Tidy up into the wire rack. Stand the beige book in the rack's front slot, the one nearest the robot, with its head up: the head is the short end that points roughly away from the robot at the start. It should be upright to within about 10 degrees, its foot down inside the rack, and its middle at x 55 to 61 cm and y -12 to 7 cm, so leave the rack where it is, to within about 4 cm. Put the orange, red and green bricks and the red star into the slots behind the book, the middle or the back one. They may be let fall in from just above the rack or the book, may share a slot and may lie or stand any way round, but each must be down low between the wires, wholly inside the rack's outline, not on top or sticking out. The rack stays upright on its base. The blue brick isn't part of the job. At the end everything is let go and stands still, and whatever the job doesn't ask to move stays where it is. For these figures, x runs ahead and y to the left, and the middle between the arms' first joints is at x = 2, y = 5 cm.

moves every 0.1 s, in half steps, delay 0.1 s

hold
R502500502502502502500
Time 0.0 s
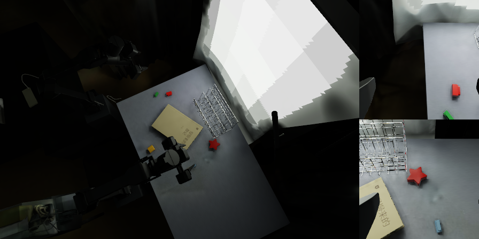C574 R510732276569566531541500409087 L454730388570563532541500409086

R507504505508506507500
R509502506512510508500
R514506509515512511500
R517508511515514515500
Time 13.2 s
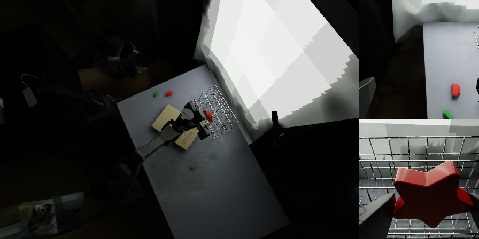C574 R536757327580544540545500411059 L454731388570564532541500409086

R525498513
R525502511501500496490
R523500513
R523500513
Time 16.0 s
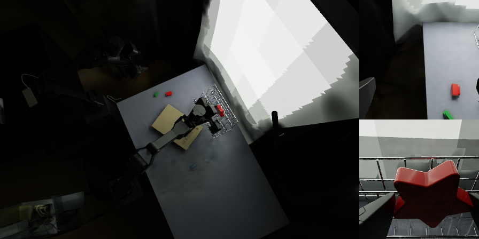C574 R551762335583538541545500411059 L454731388570564532541500409086

hold
hold
R504496499
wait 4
R500502498500500500520
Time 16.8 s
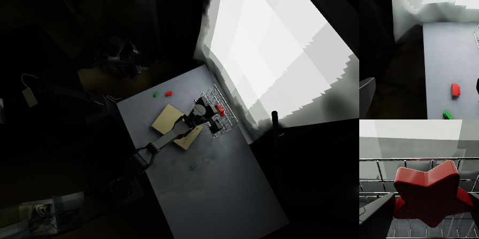C574 R551762335583538541545499411059 L454731388570564532541500409086

R498500500500500500520
R500502500498500500519
hold
hold
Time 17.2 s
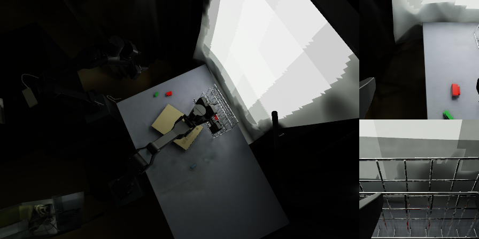C574 R551762335583538541545499411079 L454731388570564532541500409086

hold
hold
hold
R484486491
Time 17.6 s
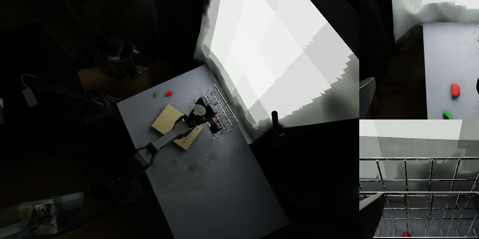C574 R551762335583538541545499411077 L454731388570564532541500409086

R466472483
R459464478500498500500
R459464478
R475480489
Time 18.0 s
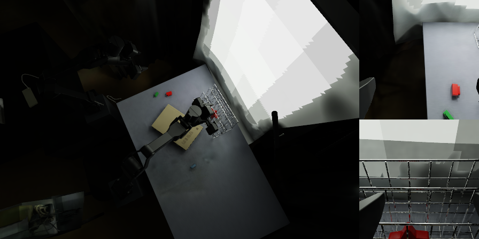C574 R545756332582538542546499411077 L454731388570564532541500409086

R493492495
hold
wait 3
R496506499498498502500
R482514500498496509500
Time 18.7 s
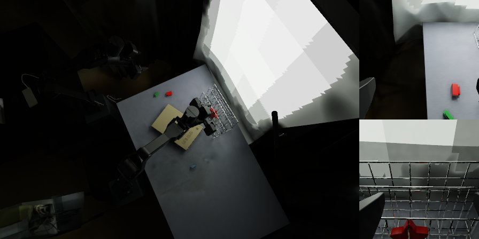C574 R543754331582538542546499411077 L454731388570564532541500409086

R464526502493494516500
R445536500489492523500
R427548493485490528500
R411556484482488532500
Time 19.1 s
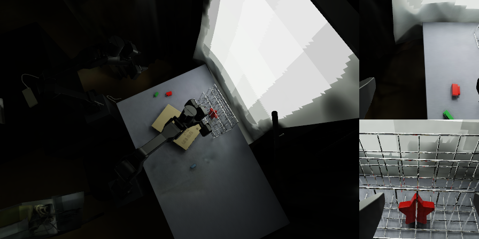C574 R534760331575551542549499413077 L454731388570564532541500409086

R395560479479488537500
R381562470476488542500
R372562456475490544500
R367556442473490545500
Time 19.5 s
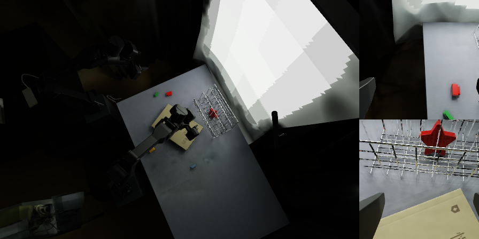C574 R512772325555574538556501417077 L454731388570564532541500409086

R365552433471492545500
R367544424470494543500
R372536419470496539500
R382526419471496537500
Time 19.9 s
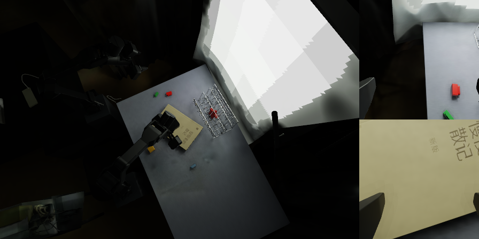C574 R485780311528593523560502420077 L454731388570564532541500409086

R393518421472496533500
R409510427475498528500
R428506440480500521500
R447502454485500515500
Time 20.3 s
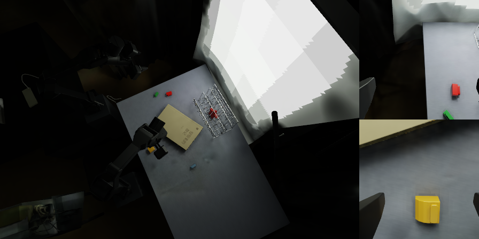C574 R465783296507600505561499421077 L454731388570564532541500409086

R469500472492500510500
R490498490
hold
hold
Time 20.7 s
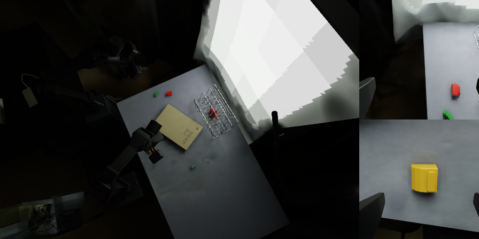C574 R460783291502600500560499420077 L454731388570564532541500409086

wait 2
R500512502500500500491
R498522502500500500491
R498518500
R498516502500500500495
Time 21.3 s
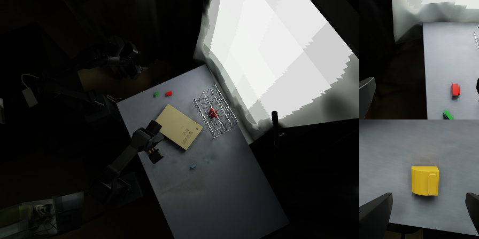C574 R460785291502600500560499420067 L454731388570564532541500409086

R500516502500500500489
R500518502
R500518502500500500496
R500516500500500500493
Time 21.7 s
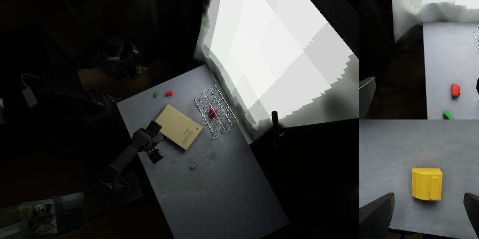C574 R459788291502600500561499420056 L454731388570564532541500409086

R498516500
R500514500
R500512502
R500512500
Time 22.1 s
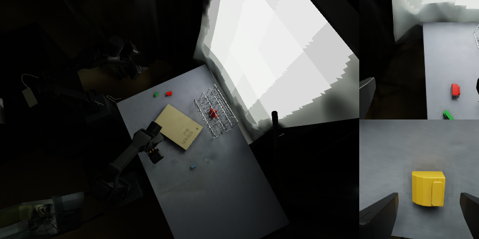C574 R459791291502600500561499421053 L454731388570564532541500409086

R500510500
R500510500
R500510502
R500510502
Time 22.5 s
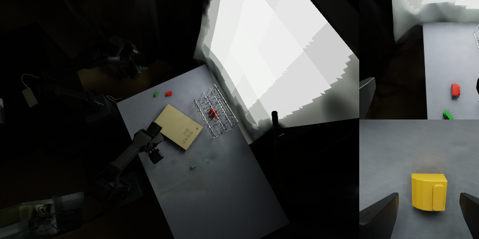C574 R459793291502600500561499421053 L454731388570564532541500409086

R500508500
R500510498
R500510500
R500510500
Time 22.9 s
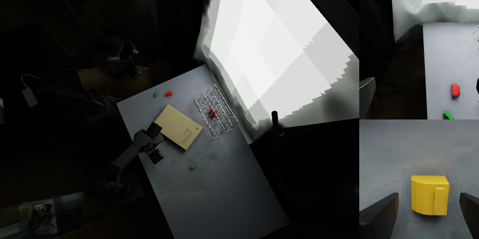C574 R459795291502600500561499421053 L454731388570564532541500409086

R500510500
R500510500
R500508500
hold
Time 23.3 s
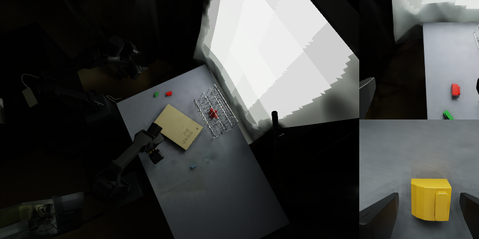C574 R459797291502600500561499421053 L454731388570564532541500409086

hold
hold
hold
R500500500498500500460
R500500500500500500460
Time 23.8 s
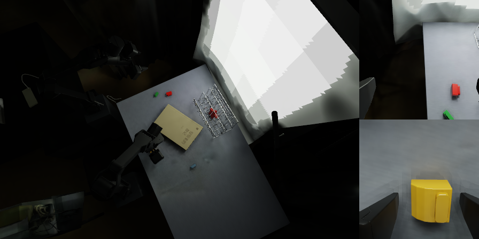C574 R459797291502600500561499420046 L454731388570564532541500409086

R500500500500500500461
R500500500500500500473
R500500500500500500473
R502498502500500500473
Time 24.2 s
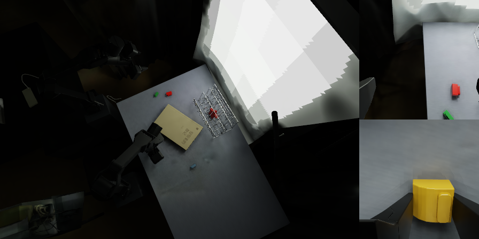C574 R459797291501600500561499421028 L454731388570564532541500409086

R496488491
R490478484
R486462474
R483454469
R486458472
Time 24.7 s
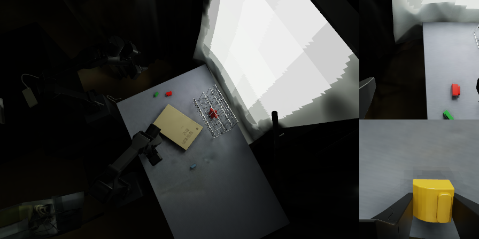C574 R457792288501600499560499420028 L454731388570564532541500409086

R489466478
R494480489
R497492497
hold
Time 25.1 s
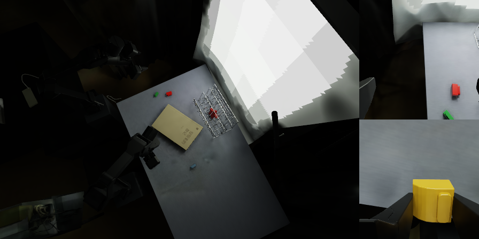C574 R455786284501600499560499420028 L454731388570564532541500409086

hold
R505500505502502498490
R516500517505500495490
R532500534510498490490
R547498549515498483490
R561494565517498476490
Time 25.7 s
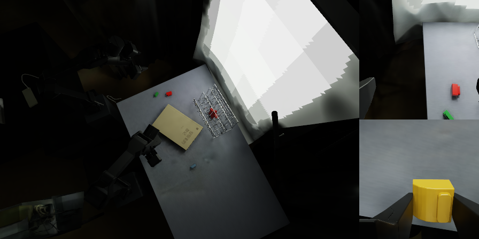C574 R459786289506600504561500421028 L454731388570564532541500409086

R574492576521498473490
R584486586524498468490
R593478593527498464490
R598474594527500462490
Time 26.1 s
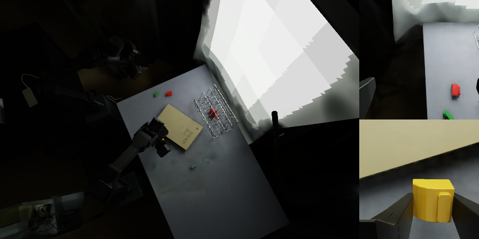C574 R475785305525595519562499421028 L454731388570564532541500409086

R600464595529502461490
R602458593530502459490
R601452589530504459490
R597448580528506459490
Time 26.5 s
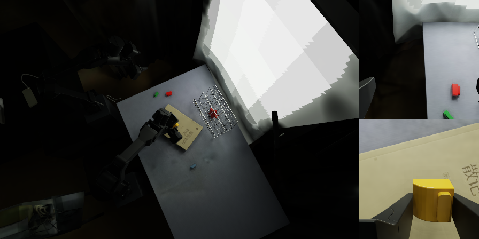C574 R495778324550579537561498421028 L454731388570564532541500409086

R589444571529508461490
R582444560527510462490
R574444552525510464490
R566448541524510468490
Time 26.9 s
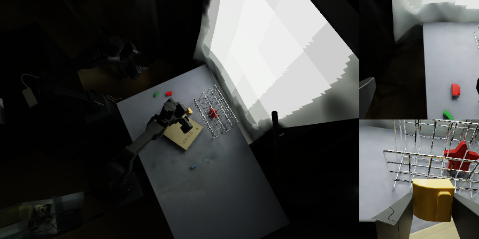C574 R512768338570554546557497418028 L454731388570564532541500409086

R554454531521510473490
R544462523517508476490
R534466517514508481490
R523476511509506486490
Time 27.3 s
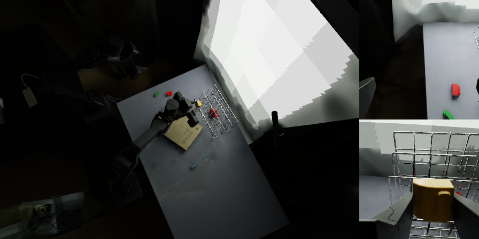C574 R523760345581533548551499414028 L454731388570564532541500409086

R513486505507504492490
R506496501
hold
hold
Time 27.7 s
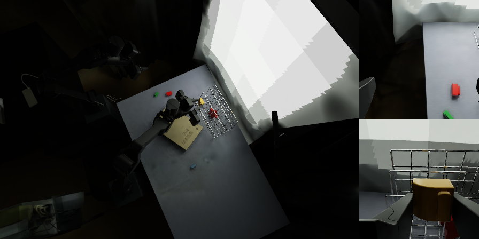C574 R526757346584527547549500413028 L454731388570564532541500409086

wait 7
R509502504502500498490
R518504508503500495490
R523504511505502493490
R523504511504502491490
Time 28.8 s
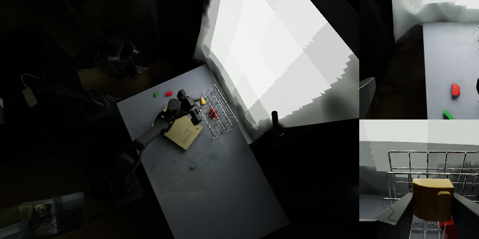C574 R528758347585525547549500413028 L454731388570564532541500409086

R523504511504502491490
R523504511503502493490
R516502507
R513502505502502498490
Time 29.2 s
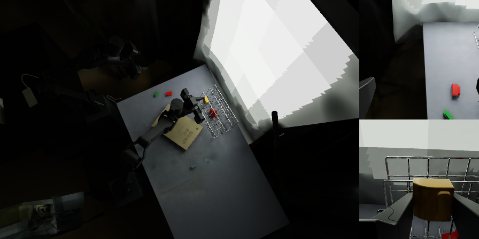C574 R532759349586519547548499412027 L454731388570564532541500409086

R516502507503502495490
R516500507503502495490
R514500507503502495490
R513502505
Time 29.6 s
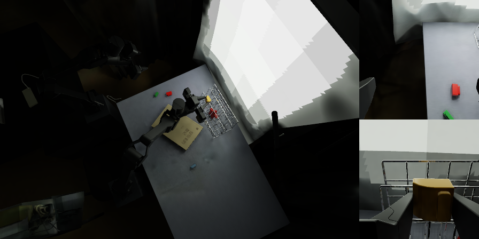C574 R535760351587517546547500412027 L454731388570564532541500409086

R511502506
R511502504502500498490
R509498506
R509502504
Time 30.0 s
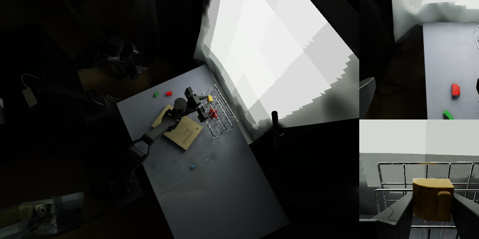C574 R538761351588515546546500411027 L454731388570564532541500409086

R508498507
R507502505500500498490
R507502505
R507504505
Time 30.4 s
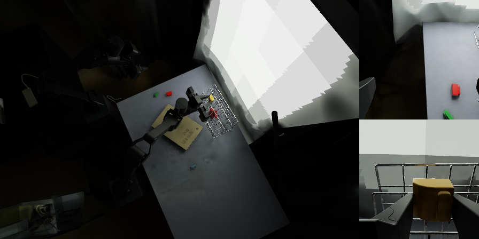C574 R539761352588514546546500411027 L454731388570564532541500409086

R507500503
R509500502
R509502504
R508502507
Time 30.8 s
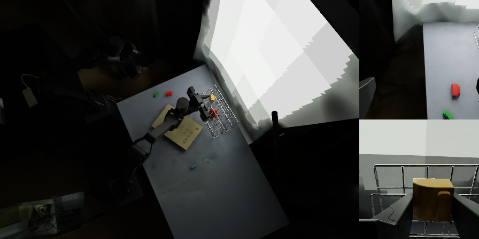C574 R541762353588514546546499411027 L454731388570564532541500409086

R507502505
R507500503
R504500501
hold
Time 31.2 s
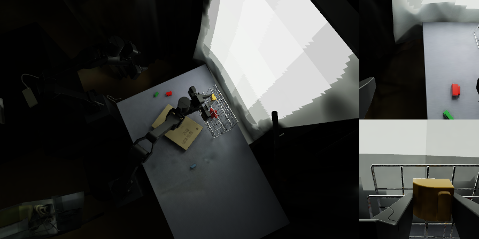C574 R542762354588514546546499411027 L454731388570564532541500409086

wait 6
R500498500500500500520
R500500500500502500520
R500500502500500500519
hold
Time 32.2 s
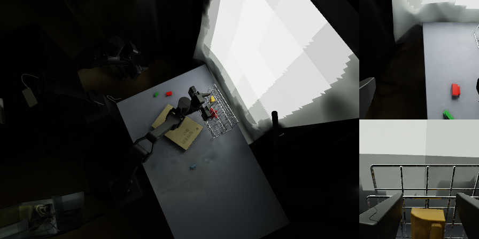C574 R542762354588514546546499411047 L454731388570564532541500409086

hold
hold
hold
hold
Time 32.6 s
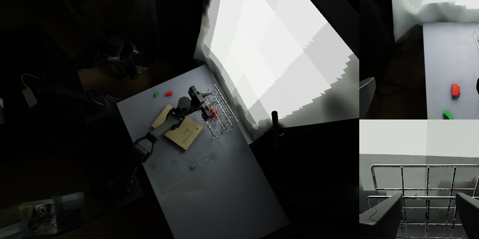C574 R542762354588514546546499411046 L454731388570564532541500409086

R482486492500498500507
R463470481500498500507
R444454469500496500515
R430438462500494500510
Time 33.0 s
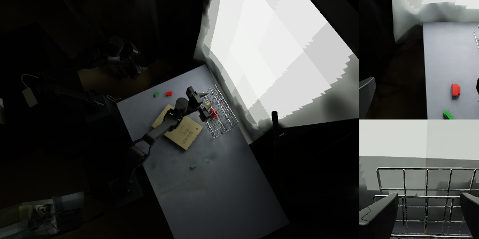C574 R538758351587514547547499412055 L454731388570564532541500409086

R438446466500494500512
R451458472
R474480485
R492494493
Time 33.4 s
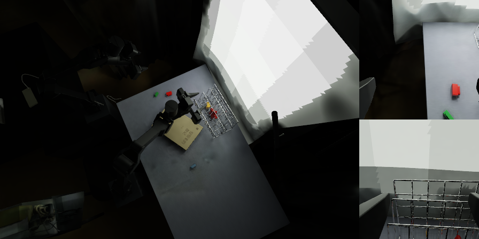C574 R527748346586513550550499414068 L454731388570564532541500409086

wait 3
R503502497
R505506495501500506500
R508512488504500511500
R512516481508500517500
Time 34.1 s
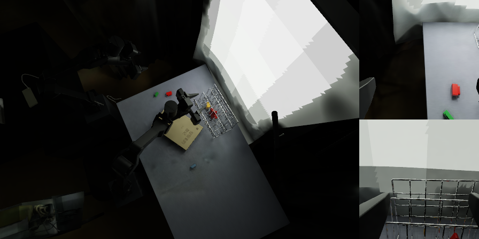C574 R527748345586515549550501413068 L454731388570564532541500409086

R515522474509502523500
R515528466510504529500
R516534460513508534500
R515538454516510537500
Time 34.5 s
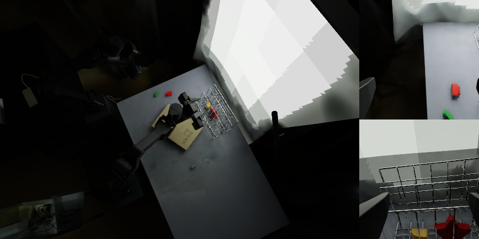C574 R530753339584527548546515412068 L454731388570564532541500409086

R513540446517512541500
R510542441520514547500
R504548434521518551500
R499548427523524552500
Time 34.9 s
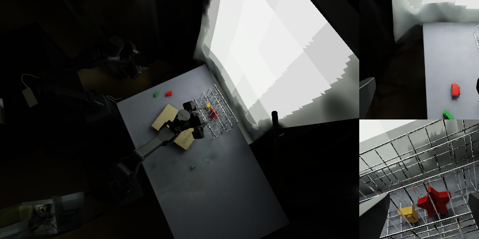C574 R532761327578545544528537412068 L454731388570564532541500409086

R492546424524528554500
R485546421525532558500
R479542419527536558500
R470540418527540558500
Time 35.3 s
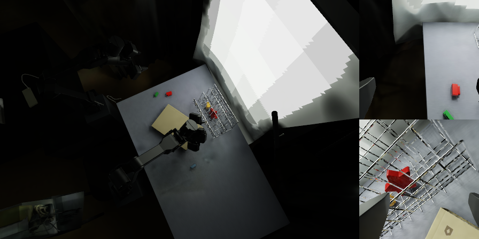C574 R529770311565567537490555417068 L454731388570564532541500409086

R464536420525544558500
R457534423523546559500
R451528425522550557500
R448520429522550555500
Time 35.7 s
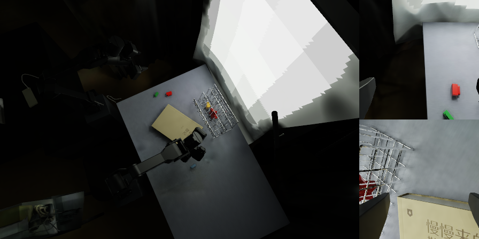C574 R522777295546584530443554438068 L454731388570564532541500409086

R443516434520550553500
R442512441519550549500
R444510449516550546500
R445506454513546542500
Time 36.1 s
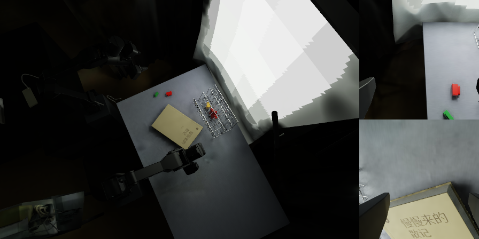C574 R510779282525593528410533470068 L454731388570564532541500409086

R451498461510542537500
R456498468509538533500
R462498475508532529500
R469498480507526523500
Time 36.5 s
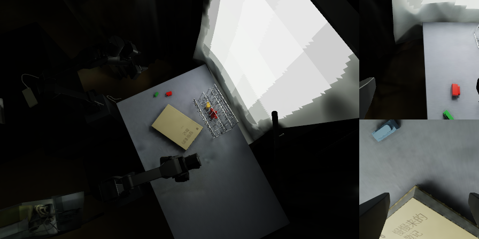C574 R500779275510595528401510500068 L454731388570564532541500409086

R479498486503518516500
R486498493502510510500
R495500497501504504500
hold
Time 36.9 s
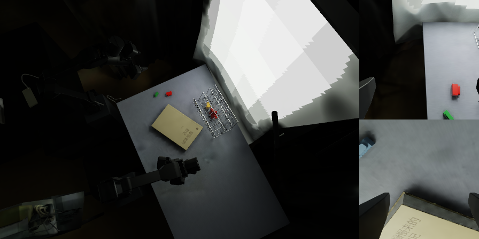C574 R496778272503596529401500511068 L454731388570564532541500409086

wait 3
L502500500
L506504499494496501500
L510510500488492503500
L516514499482490502500
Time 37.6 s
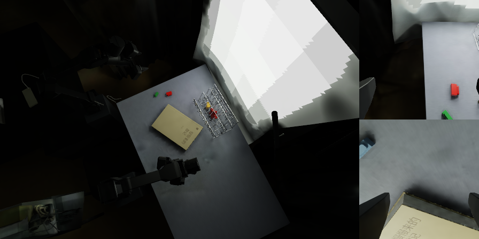C574 R496778272504595530401500511068 L455731388570565531542498409086

L520518498476486503500
L526522497473482506500
L529528494469478507500
L533534493465476508500
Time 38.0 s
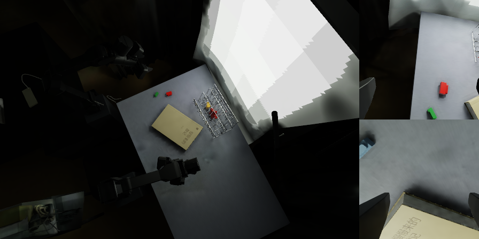C574 R496778272504595530401500511068 L459735387564572527552485416086

L535540492463472510500
L537542490464468512500
L536546488464466514500
L536548486462464514500
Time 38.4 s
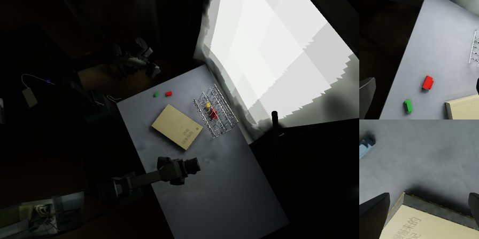C574 R496778272504595530401500511068 L467743385554582520569471434086

L535554484465460516500
L533556483467458517500
L533558481469458519500
L529560482472456520500
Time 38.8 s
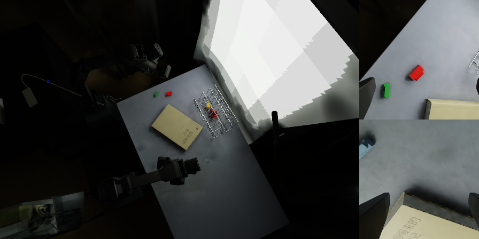C574 R496778272504595530401500511068 L474754381539591513587468464086

L526558480476456520500
L522560479477456519500
L519558482480458521500
L516554480484460520500
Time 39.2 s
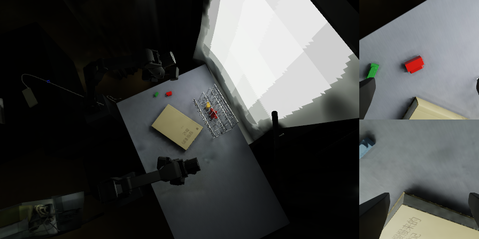C574 R496778272504595530401500511068 L479766377523597506597478497086

L514552481488464519500
L510550481490466519500
L507544484491470516500
L505536485495474513500
